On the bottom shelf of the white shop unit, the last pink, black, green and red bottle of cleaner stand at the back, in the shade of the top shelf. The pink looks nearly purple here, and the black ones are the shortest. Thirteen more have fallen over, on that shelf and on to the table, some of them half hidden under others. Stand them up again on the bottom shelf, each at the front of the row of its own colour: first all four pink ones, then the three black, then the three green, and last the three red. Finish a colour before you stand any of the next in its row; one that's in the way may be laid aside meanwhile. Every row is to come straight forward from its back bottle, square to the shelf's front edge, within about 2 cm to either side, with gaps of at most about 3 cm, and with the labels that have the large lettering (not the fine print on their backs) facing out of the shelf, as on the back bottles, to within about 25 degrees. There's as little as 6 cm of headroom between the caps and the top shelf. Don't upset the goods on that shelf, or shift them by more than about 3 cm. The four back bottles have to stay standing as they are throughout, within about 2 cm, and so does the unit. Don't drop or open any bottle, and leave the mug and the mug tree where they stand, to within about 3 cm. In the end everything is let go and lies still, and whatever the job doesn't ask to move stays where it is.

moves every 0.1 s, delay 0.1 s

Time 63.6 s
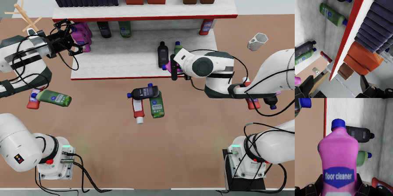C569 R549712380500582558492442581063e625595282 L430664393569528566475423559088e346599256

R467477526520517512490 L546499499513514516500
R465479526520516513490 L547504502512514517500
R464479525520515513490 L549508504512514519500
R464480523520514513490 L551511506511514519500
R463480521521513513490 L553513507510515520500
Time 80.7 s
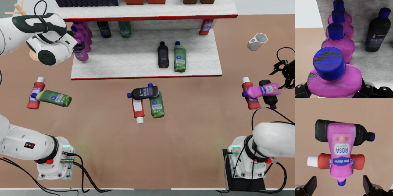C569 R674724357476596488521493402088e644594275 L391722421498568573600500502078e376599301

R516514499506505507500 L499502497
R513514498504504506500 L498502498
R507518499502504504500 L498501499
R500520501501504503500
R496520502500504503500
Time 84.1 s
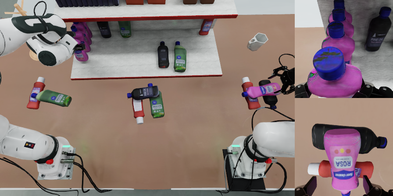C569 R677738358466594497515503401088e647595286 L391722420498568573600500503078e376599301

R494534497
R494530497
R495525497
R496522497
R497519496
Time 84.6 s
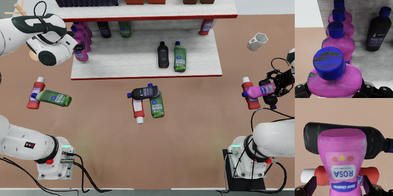C569 R674747358466594496515501401088e648597295 L391722420498568573600500503078e376599301

R497517496
R498514495
R499512494
R499510494
R500508495
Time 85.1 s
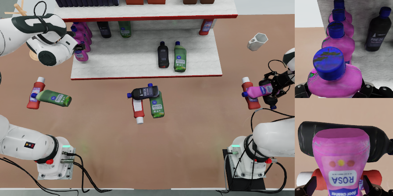C569 R673750357466594496515501401088e648598298 L391722420498568573600500503078e376599301

R500506495
R500506496
R500506496
R500506496
R499506496
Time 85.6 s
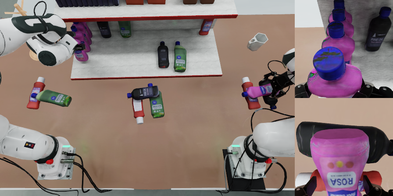C569 R673751357467594496516502401088e648598298 L391722420498568573600500503078e376599301

R499504497
R499502499500499499460
R500501501500500499460
R500500501500500500460
R500500501500500500460
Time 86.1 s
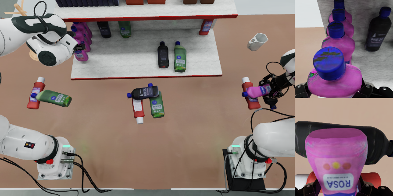C569 R673752356468595496516501401066e648598299 L391722420498568573600500503078e376599301

R500494500500500500460
R500487500500500500460
R500474500500500500460
R500461500
R488455503503498501490
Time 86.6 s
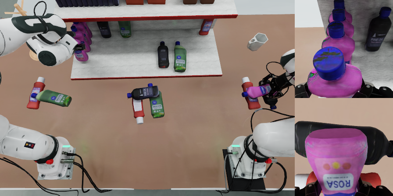C569 R673752356469595495517501402064e647598297 L391722420498568573600500503078e376599301

R475451507507497503490
R463455509510495505490 L500502507
R454462507511494505490 L499504514
R448468507511493506490 L500506518e496507516
R447472509512493507490 L501508521501500500490e496509520
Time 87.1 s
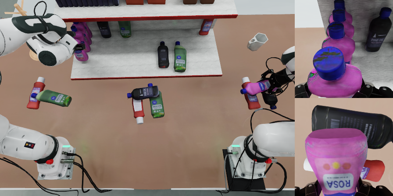C569 R665743359466594500523508403064e645595288 L391722421498568574600500503078e376600302

R449474511513493506490 L500510521
R451475513513493506490 L498511519
R452475514513493506490 L496511516
R451474514513493506490 L496511514
R452474515513493506490 L497509512
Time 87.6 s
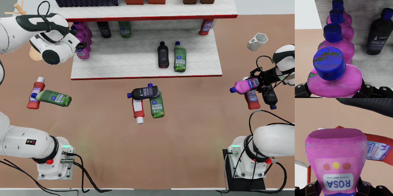C569 R647740362460591506531520407064e643594282 L391725425497567575600500504078e375601306

R451474515513494507490 L497508510
R465476512510496505490 L497506508
R468476511510496505490 L497505507
R471476511509497505490 L497504507
R470476512510497505490 L497503507
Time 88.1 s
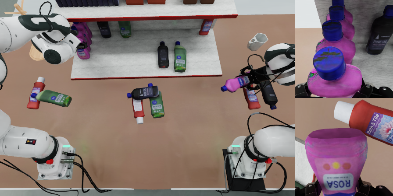C569 R632738366454588512537531412064e642594281 L391727427497567574600500504078e375603308

R477477509508498505490 L497503506
R479477509507498504490 L497502505e492503505
R481477508507498504490 L497502504e491502505
R481477509507499504490 L496502503
R482477509507499504490 L496502502
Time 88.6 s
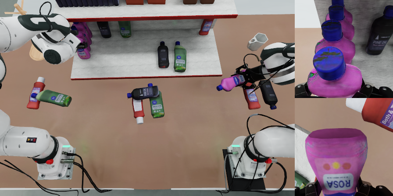C569 R626738367452586513539535415064e641594281 L391727427497567574600499505078e374603309

R483477508506499504490 L497502500
R484477508506499504490
R484477508506499504490 L501501499
R485477509506499504490
R487477508506500504490
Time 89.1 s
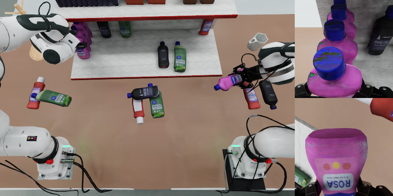C569 R622737368450585514540537416064e641594281 L391727427498567574600498505078e373603309

R490478508506500504490
R493478508505501503490
R494478507505501503490
R494478507504501503490
R494478507504501503490
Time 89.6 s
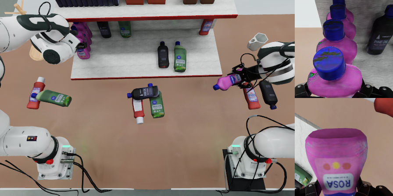C569 R621737369449585515540539417064e641594281 L391728427498567574600499504078e373603309

R494479506504501503490
R494482504503500503490
R495487501502500502490
R496493499
R499499498
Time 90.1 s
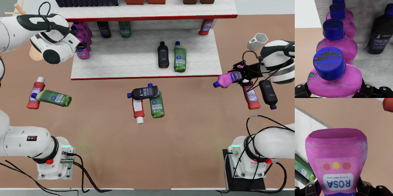C569 R619731371448583519539543419064e641593276 L390728427498567574600500503078e373603309

R500502499
R501504500
R501503501
R502503501
R502503501
R502503501
R502503501
R502503501
R502503501
R488501505501498501490 L500500499500500500514
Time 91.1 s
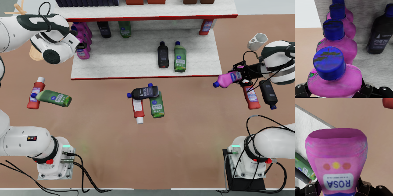C569 R619731370447583519538544419064e642593275 L390728427498567574600500503078e373603309

R474499509503497503490 L500500499500500500510
R461496513506495505490 L500499499500500500510
R453495517508494506490 L500499499500500500506
R452495518509494506490 L499502494
R453495519509494506490 L498505489498500500500
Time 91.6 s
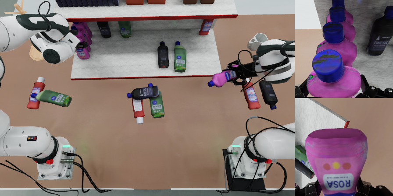C569 R608729372443579520540548422064e641593276 L391727428498567575600500503088e373603309

R455496519509495507490 L498507484
R456496520509495507490 L498509480496500499500
R456496520508496507490 L498501473496500499500
R456495520508496506490 L497491468
R455495520508497506490 L502480463500501504500
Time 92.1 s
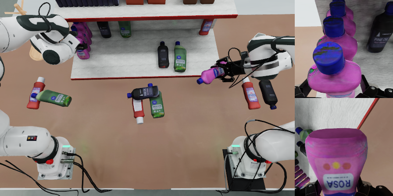C569 R590727377434572522540558429064e637594282 L390728425498568573600500503088e374602307

R454495520509497507490 L505472460503501509500
R454495519509497507490 L516471460505501515500
R455496520508497507490 L525473463508502520500
R456496520508498507490 L534479465508503524500
R456496521508498507490 L538485467508503525500
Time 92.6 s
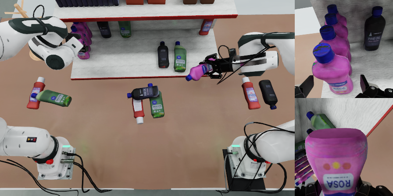C569 R572724381427564524537567436064e632595288 L397718417489562578599517500088e376597296

R456496521508499507490 L538490469507503526500
R455497520508499507490 L537492471506503526500
R455497520508499507490 L535493473505503526500
R455497520508500507490 L535493474504503526500
R456497521508500507490 L535493475502504526500
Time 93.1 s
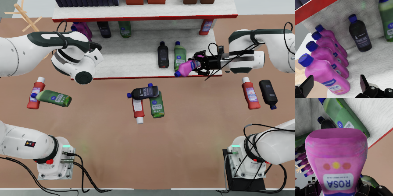C569 R555721386420554526532575442064e627597295 L413713409475548584588548499088e382596289

R456496521508500507490 L536495476501504526500
R456496521508501507490 L537499477500504526500
R456496522508501507490 L538502478499503526500
R456497521507502507490 L540505480498504525500
R456497521507502507490 L542506482497504524500
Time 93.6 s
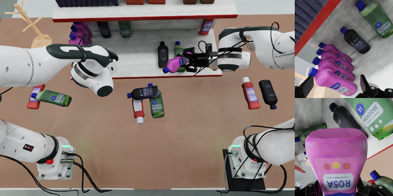C569 R538718391415544528525581447064e621600301 L428706400467534588567574496088e388597288

R456498521507503507490 L543506483496504524500
R456498521507503508490 L543506483495504524500
R456498521507503508490 L543505482494505523500
R456498522507503507490 L543505481494505522500
R456498522507504507490 L542504481493506522500
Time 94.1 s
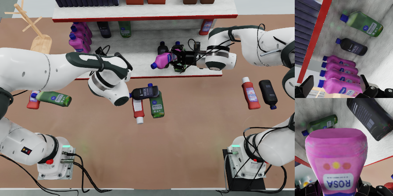C569 R521715396411533531515586451064e614604307 L443703394467526591542590489088e394599292

R456498522507504507490 L542504480493506521500
R455498521507505507490 L543504480492507520500e517510515
R456499521507505507490 L543504480492507519500e515509513
R456499521507505507490 L542504480492508518500
R456499522507506507490 L541505482491509518500
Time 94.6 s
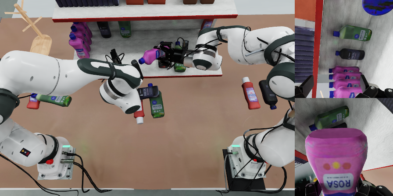C569 R506712400409523534506589455064e608609312 L458700387471524593519596481088e398601293

R456499522506506507490 L541505483491510516500
R456500522506507506490 L542505483490512515500
R469502517505505504490 L532508487492509510500
R472503516505505504490 L530510492492510509500
R475503516505506503490 L528511497492510508500
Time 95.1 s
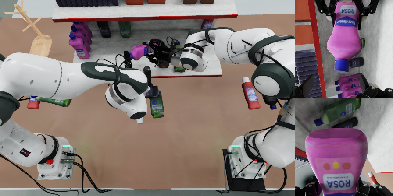C569 R490709405408513538495591459064e601616317 L473697382481527594498596472088e399601293

R477502516505506503490 L528511500492511507500
R481504513504505502490e492515512 L524509501494509505500
R488505509503504501490e496511510 L516511507495507503500
R496507508503504500490 L509512512496505502500
R502507509502505499490 L506514515497503502500
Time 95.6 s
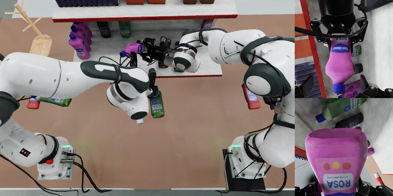C569 R482708406409508540491591461064e598620320 L479698382488531594490594468088e399601293

R505507510502505499490 L504514515497503502500
R505506509502505498490 L505515514497502502500
R503506506502503498490 L507516513497502501500
R501506503 L507517513497502501500
R500504501 L508517512497502501500
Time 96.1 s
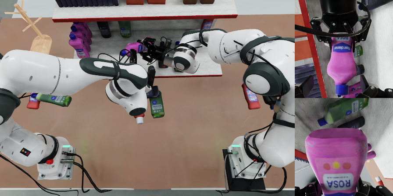C569 R484709409410507543490592463064e599620321 L479698385488531594489594468088e399601294

R499502500 L507517509497502501500
L507516507497502501500
Re504500503 L507515505497502501500
Re504500503 L507514504497502501500
L507514504497502501500
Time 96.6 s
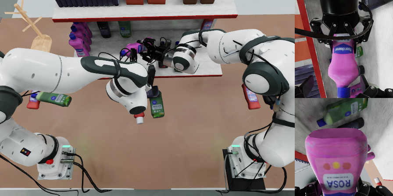C569 R483710409410508544490592463064e599621321 L479699387488531594489594468088e399602296

L506514504497502501500
L505513504497501501500
L504509503
R499501498 L503505501
L503501499
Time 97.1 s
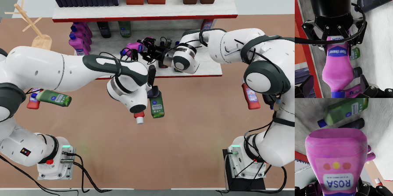C569 R483710409411508544490592463064e599621322 L480702388489534594487593465088e400603297

L501498498
L500496497
L500496497
L499496498
L498497499
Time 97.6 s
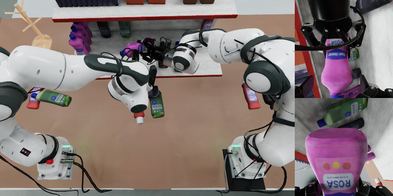C569 R483710409411508544490592463064e599621322 L481703388490534593487593465088e401603298

L497497500
L497497500
L497497500
L498497499
L498497499
L497500503
L496504507
L496508515501501500500
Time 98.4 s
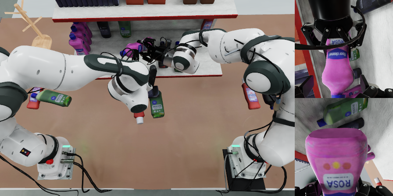C569 R483710409410508544490592463064e599621322 L481703389489534593487593465088e401603298

L496511522
L498515526
L499519527498501498500
L502521526497501497500
L504522526497501497500
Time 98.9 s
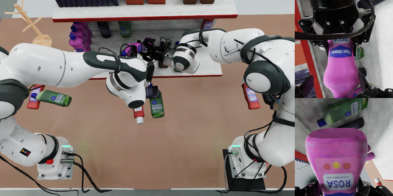C569 R483710409410508544491592463064e599621322 L478702395490531595485593468088e400604300

L504521524497501497500
Re505501504 L505520522497501497500
R498500497e505501504 L504518521498500497500
R498500497 L504517519498500497500
R500502499 L505514517498500497500
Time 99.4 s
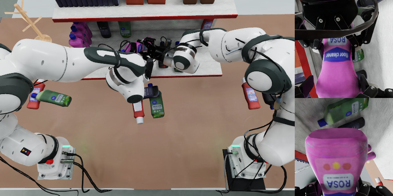C569 R483709409410508544490592463064e600621323 L478705402491532594485593467088e401606303

R501503500 L505511515498500497500
R501503501 L505510512498500497500
R501503500 L505509510498501497500
R500503500 L504509509498501498500
R500502499 L504509509
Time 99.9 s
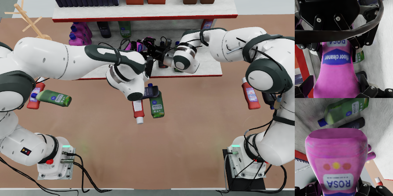C569 R483709409410508544490592463064e601621323 L478706404491533594485593466088e401607305

R499502499 L503508509
L503508509
L503507509
Re504501504 L503506507
Re505501505 L503504504500499498460
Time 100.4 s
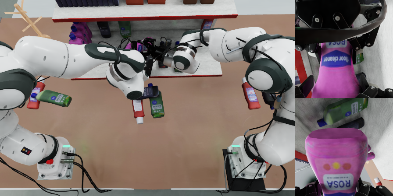C569 R483710409410508544491592463064e601621323 L478707406492534594486593465088e401607306

L503502500500499498460
R501499502 L502499498500500499460
L500497498501500499460
R499499500500500501525 L500496497501500500460
R499499500500500501525 L500496497501500500460
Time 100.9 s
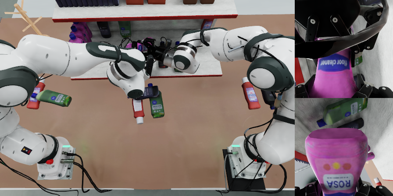C569 R484710409410509544491592463064e602621324 L479709407492535593487593465077e401608308

R500499500500500501525 L499496497
R501501500500500500517 L499496497
R506504498 L498495498
R509504495500500498500 L497495499
R511502492 L496495500
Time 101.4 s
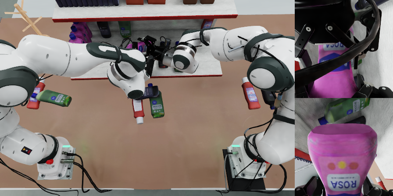C569 R482708409410507543490592463088e602621324 L480709406493535593487593464077e401609308

R513500488501500497500 L496495500
R521497484 L491496499501501503490
R530494482e520478487 L486497498501503506490
R540492477e525472483 L474499497500507512490
R548492474 L463500497499510518490
